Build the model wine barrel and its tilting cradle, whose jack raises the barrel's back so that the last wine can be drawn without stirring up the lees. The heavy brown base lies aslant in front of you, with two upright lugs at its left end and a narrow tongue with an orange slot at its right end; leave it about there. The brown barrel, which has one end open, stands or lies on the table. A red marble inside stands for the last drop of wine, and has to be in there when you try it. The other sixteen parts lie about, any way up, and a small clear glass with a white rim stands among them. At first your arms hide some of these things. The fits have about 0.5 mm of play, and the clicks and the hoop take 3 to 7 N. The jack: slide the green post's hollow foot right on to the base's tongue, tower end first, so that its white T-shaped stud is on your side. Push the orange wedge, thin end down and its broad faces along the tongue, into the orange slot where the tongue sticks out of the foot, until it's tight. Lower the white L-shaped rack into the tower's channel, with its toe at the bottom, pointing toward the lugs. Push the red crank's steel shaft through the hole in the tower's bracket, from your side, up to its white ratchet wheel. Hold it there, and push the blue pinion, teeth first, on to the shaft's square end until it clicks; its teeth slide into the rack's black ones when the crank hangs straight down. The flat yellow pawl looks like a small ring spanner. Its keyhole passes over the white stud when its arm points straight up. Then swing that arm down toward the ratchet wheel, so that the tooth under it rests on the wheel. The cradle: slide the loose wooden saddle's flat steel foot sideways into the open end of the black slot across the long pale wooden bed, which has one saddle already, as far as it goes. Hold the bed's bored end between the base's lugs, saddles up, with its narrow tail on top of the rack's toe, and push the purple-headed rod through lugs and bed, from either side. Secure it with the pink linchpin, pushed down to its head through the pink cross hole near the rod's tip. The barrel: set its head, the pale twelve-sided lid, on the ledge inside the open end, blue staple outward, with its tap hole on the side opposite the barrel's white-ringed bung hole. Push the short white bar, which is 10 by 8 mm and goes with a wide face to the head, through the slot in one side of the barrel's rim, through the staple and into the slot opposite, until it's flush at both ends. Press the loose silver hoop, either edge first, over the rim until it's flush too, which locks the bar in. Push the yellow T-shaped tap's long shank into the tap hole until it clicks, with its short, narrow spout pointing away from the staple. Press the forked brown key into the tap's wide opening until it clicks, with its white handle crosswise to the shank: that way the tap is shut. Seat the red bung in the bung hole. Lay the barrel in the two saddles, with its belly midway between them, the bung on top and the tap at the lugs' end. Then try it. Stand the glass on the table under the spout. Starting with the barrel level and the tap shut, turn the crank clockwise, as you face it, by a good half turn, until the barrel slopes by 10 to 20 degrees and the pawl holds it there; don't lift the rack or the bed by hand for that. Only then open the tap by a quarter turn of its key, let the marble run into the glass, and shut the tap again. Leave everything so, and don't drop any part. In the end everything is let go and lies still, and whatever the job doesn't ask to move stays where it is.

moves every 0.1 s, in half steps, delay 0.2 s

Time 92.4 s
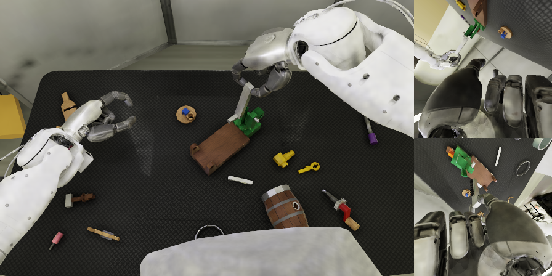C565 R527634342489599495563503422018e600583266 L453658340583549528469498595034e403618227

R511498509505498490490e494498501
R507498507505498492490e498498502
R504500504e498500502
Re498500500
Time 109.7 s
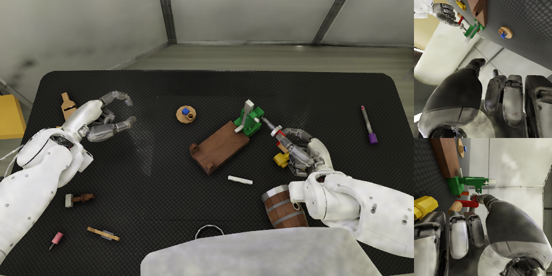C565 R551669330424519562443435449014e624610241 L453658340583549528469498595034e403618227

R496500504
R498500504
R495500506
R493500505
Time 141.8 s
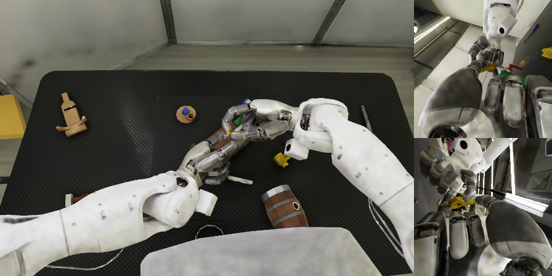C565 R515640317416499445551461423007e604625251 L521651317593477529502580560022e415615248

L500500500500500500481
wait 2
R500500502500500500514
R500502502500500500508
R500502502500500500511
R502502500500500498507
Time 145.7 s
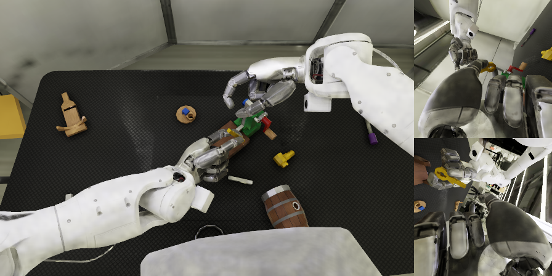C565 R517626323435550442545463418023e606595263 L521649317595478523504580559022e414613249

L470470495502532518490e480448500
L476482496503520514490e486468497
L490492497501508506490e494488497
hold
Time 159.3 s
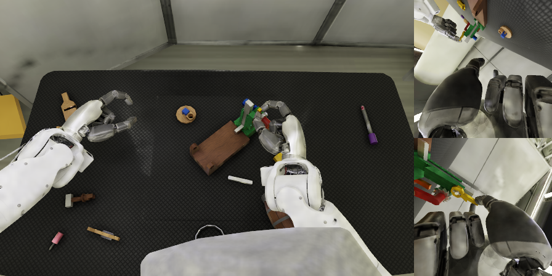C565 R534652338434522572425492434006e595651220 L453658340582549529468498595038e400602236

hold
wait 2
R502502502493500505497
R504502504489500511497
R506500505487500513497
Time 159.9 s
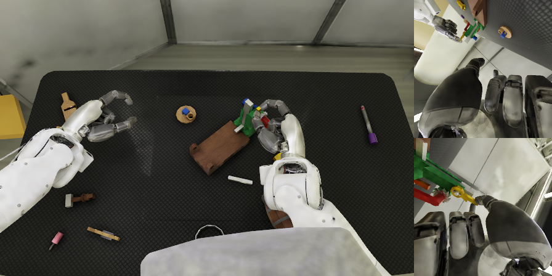C565 R534652338434522572425492434006e594651221 L453658340582549529468498595038e400602236

R504500502487500511497
R504502502489500511497e485508493
R506502505489500513497e481510492
R506502505489500513497
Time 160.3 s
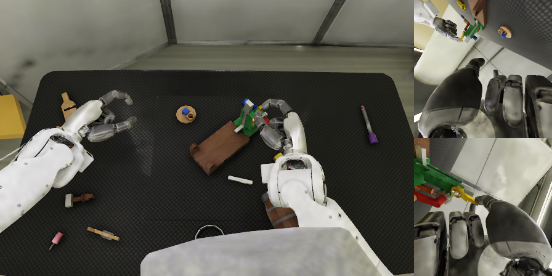C565 R535652339433523570426480436006e594651221 L453658340582549529468498595038e400602236

R506502505489500511497
R506502505489500513497
R506502505489502513497
R506502505489502513497
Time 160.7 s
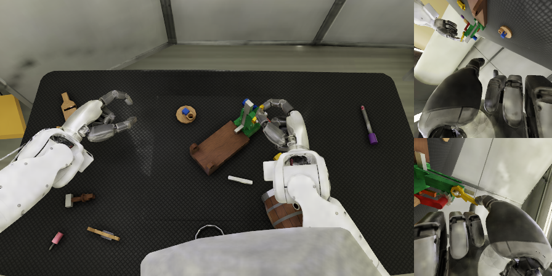C565 R536652340431522568428468438006e591652220 L453658340582549529468498595038e400602236

R504502504489500513497
R504502504489500513497
R506502505487500513497
R508504505487500511497e565452540
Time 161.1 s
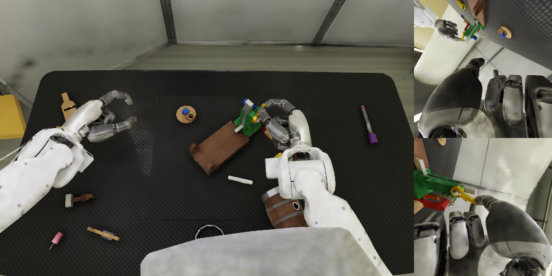C565 R537653341429520567432456441006e591652221 L453658340582549529468498595038e400602236

R506502503489500509497
R506502505491500511497
R506504505489500513497
R506504505489500513497
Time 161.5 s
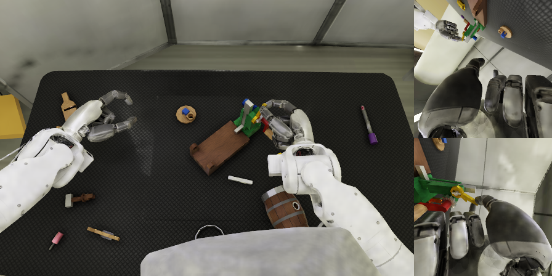C565 R538653342427519565437444446006e603644229 L453658340582549529468498595038e400602236

R506504505489500511497
R506504503489500513497e517482514
R506504503489500513497
R506504505489500513497
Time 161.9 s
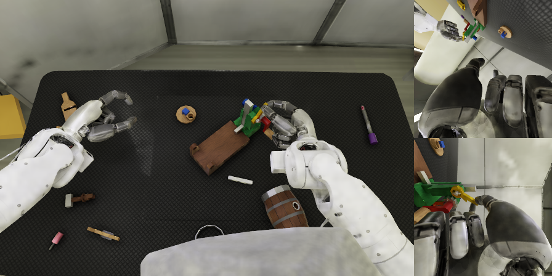C565 R539654343425518564442435450006e604642230 L453658340582549529468498595038e400602236

R504504504489500513497
R504504502489500513497e519478514
R504504502489500513497e523474516
R506504505489500511497
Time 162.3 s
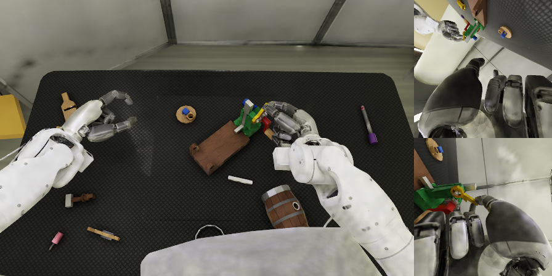C565 R540655343423515562449426456006e606641231 L453658340582549529468498595038e400602236

R504504504491500511497
R504506502489500513497
R504506502489500513497e515480513
R504506502489500513497e519474516
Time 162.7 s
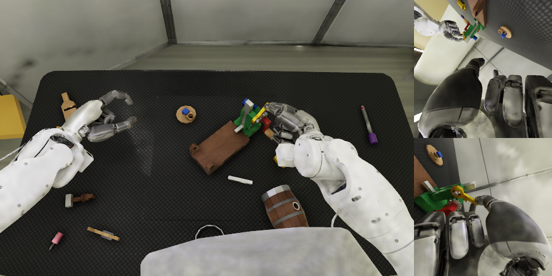C565 R541656344422513561457418463006e608638233 L453658340582549529468498595038e400602236

R504504502489500511497
R504504504489500511497
R504506504489500513497
R504506502489502515497e513480511
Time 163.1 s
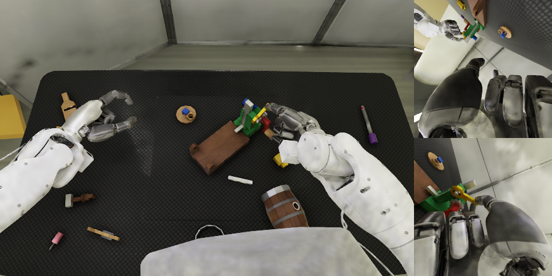C565 R542658345421511560466410471006e611635235 L453658340582549529468498595038e400602236

R502506500489502513497e517474514
R504502502495500506497
hold
hold
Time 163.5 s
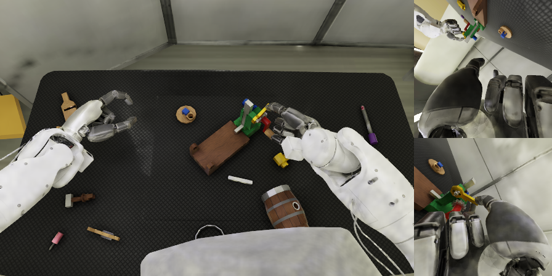C565 R542659345420508560474406478006e612632237 L453658340582549529468498595038e400602236

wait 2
R500500500500500500514
R500502498500500500508
R500502498500500500512
R502500496500500500508e517474510
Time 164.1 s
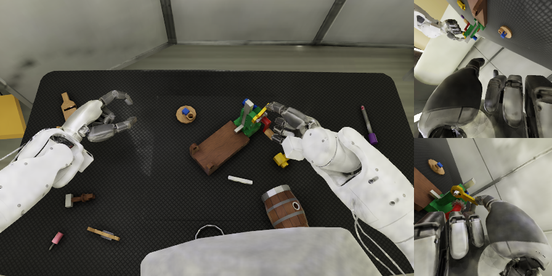C565 R542659345420507560475406478009e612632237 L453658340582549529468498595038e400602236

R502500496500500500505e521468510
R508498499
R511498491
R517500487
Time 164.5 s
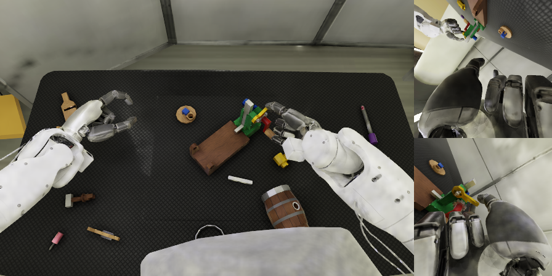C565 R542659344420507560475406478017e615628238 L453658340582549529468498595038e400602236

R521500486500500498507e525476492
R521498484500500498507e527472492
R523496486
R515500487
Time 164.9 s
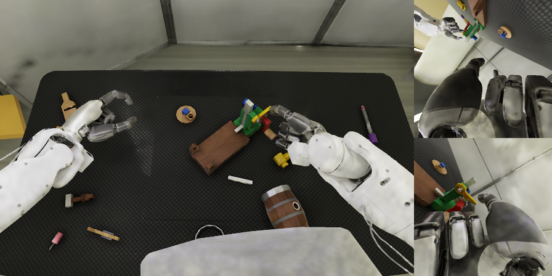C565 R545659342420508560475406478020e618626236 L453658340582549529468498595038e400602236

R508454495
R502406498
R502436502e517464510
R502484502e507480507
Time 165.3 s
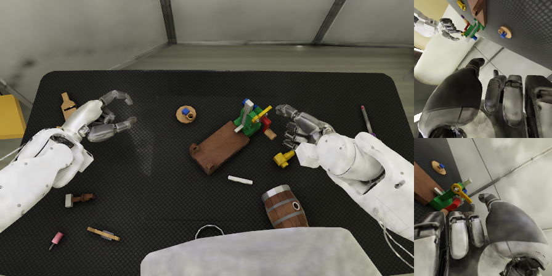C565 R548655339420508560474406478023e622622234 L453658340582549529468498595038e400602236

hold
hold
hold
R508502505502500496500e502498498
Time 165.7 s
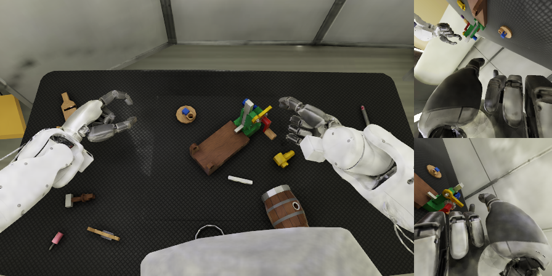C565 R548647340420508560474406478023e624618236 L453658340582549529468498595038e400602236

R521502514513500489500e504494498
R538502527526500478500e506490499
R551500535537496465500e508484499
R557496535546492458500e510480499
R560496529550486452500e512478497
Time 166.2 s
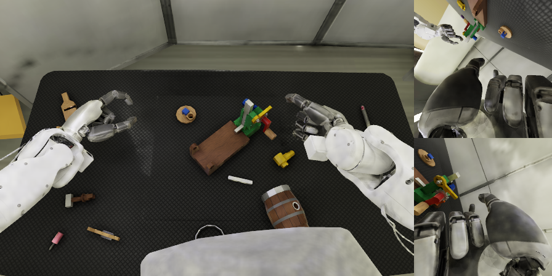C565 R554647344421509561463414465023e625616235 L453658340582549529468498595038e400602236

R557498519551480446500e512476497
R552504507549474444500e512474495
R543512492543468446500e512476495
R538524479535464449500e513476493
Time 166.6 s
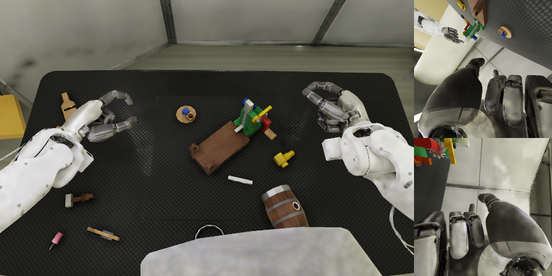C565 R566647349419518555444452433023e627612235 L453658340582549529468498595038e400602236

R535534469528464452500e511478493
R533538465520466458500e511482493
R529538464511470465500e509486493
R523532470506476474500e507488495
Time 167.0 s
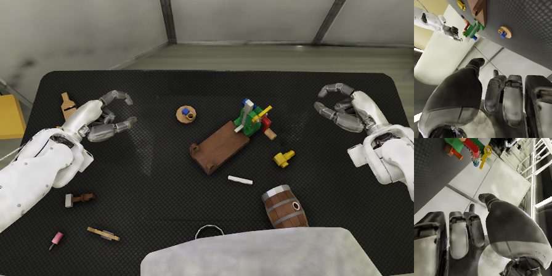C565 R573651345416535542452489413023e630607234 L453658340582549529468498595038e400602236

R514520481503486486500e504494498
R505506492500496496500e502498498
hold
hold
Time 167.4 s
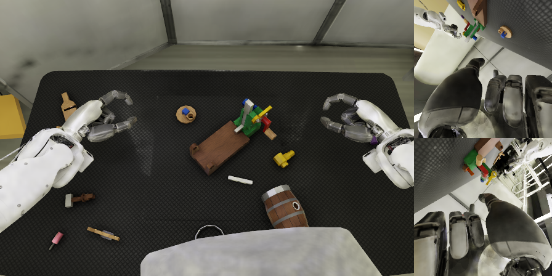C565 R578658339418549530467502406023e631605233 L453658340582549529468498595038e400602236

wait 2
L492508503497500506500e502500502
L471528513492500519500e503498508
L442550525485500537500e509498517
L409564530477496552500e512496521
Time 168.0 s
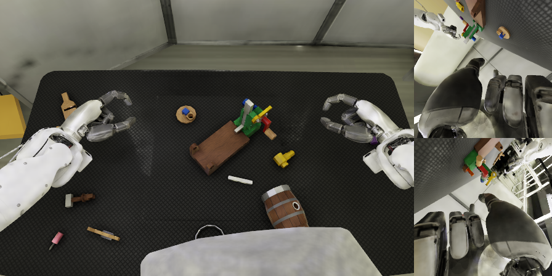C565 R578658339418549529467502406023e631605233 L451660341580553528468498595038e400602236

L379564532475492560500e514494523
L361554528474488562500e514494525
L358538520477484558500e514494523
L379520511482484547500e510494519
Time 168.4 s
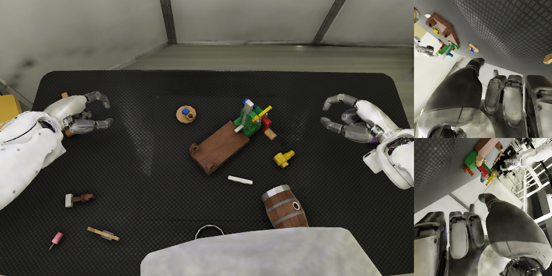C565 R578658339418549529467502406023e631605233 L429673347552583519465501594038e402601241

L423508505487490529500e507496511
L472504502495496512500e504498504
hold
hold
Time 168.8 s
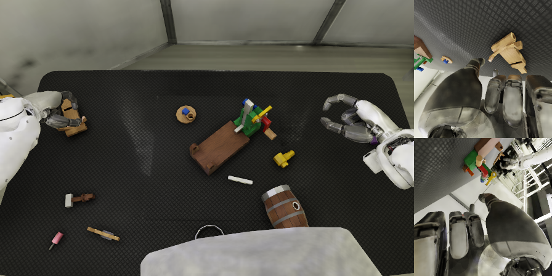C565 R578658339418549529467502406023e631605233 L408677349524596512456500590038e404600244

hold
hold
L504510502500500500484
L508520505500500500484
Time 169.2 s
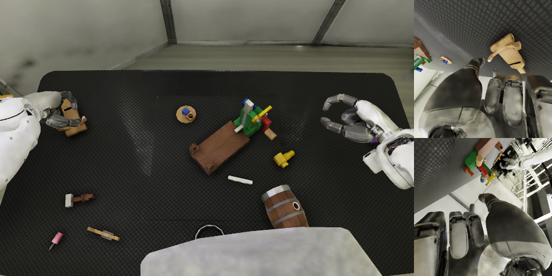C565 R578658339418549529467502406023e631605233 L407677349524596512456500590038e404600244

L510526503500500500493
L510528503
L510524503
L510520503
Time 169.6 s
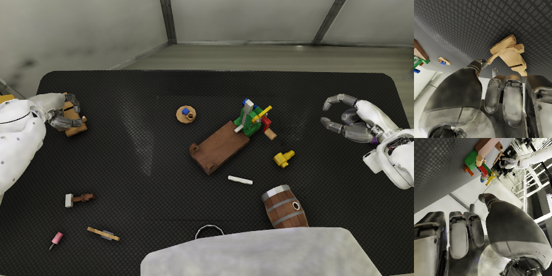C565 R578658339418549529467502406023e631605233 L408681349523596512456499590023e406602246

L506516503500500500494
L506512503500500500494
L506508503500502500491
L506504503500502500494
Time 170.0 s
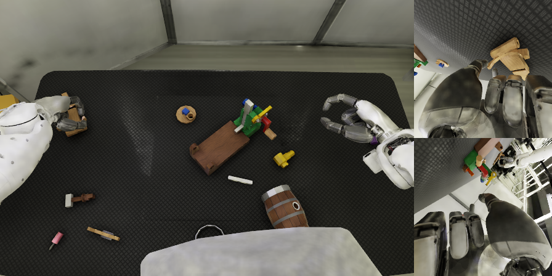C565 R578658339418549529467502406023e631605233 L410685350523597512455499590020e408604247

L504504502500500500494
L504504502
L502502500500500500493
L502500496500500500495
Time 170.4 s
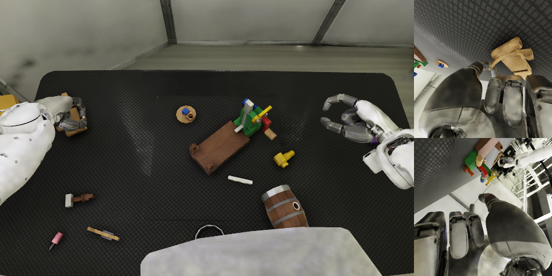C565 R578658339418549529467502406023e631605233 L411685351523597512456499590007e409605248

hold
hold
L500492500
L500482500
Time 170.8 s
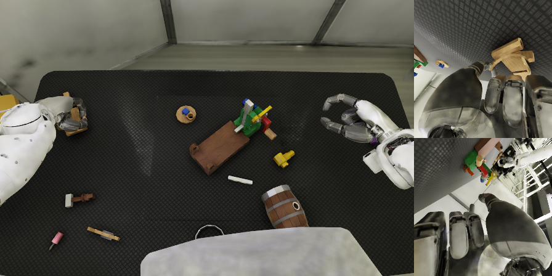C565 R578658339418549529467502406023e631605233 L411685351523596512456499590006e409604248

L498438500
L498402500
L494386501
L496388502
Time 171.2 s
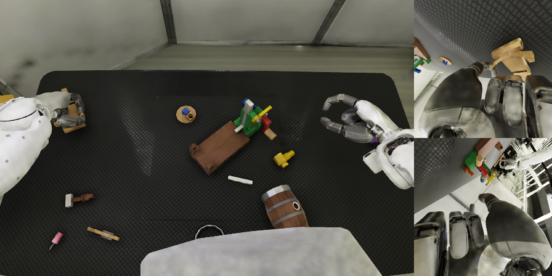C565 R578658339418549529467502406023e631605233 L412677350523596512456500590006e406600245

L496388502
L498390500
L498436500
L498484500
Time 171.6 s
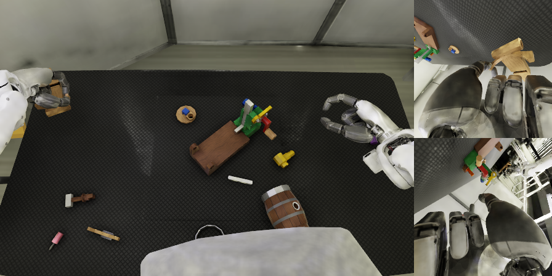C565 R578658339418549529467502406023e631605233 L411653350523597512456500590006e400591240

hold
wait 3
L548510504500516500496e507502513
L675536501502556502496e527510540
L814562469504602502496e552518569
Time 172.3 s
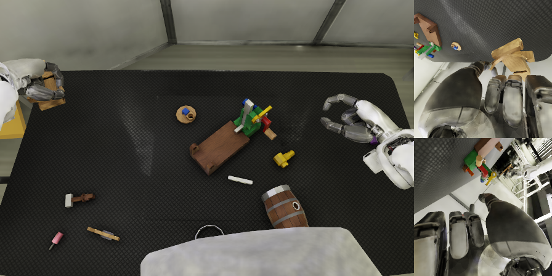C565 R578658339418549529467502406023e631605233 L411648351523596512456499590006e399589239

L714542467502570500496e536512545
L726544421500580498496e546512548
L803562346500618498496e570516566
L705538383498580498496e550512545
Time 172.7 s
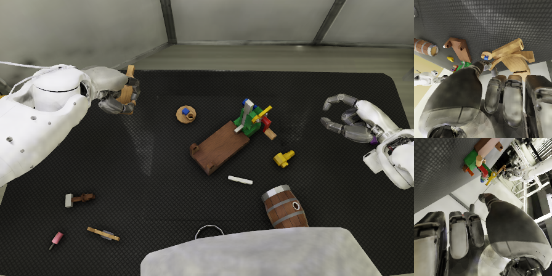C565 R578658339418549529467502406023e631605233 L461658344526597499512498599006e408592250

L628526393498560500496e539510532
L612526389498558500496e538508527
L564512435498532498496e523504516
L509502491500506500496
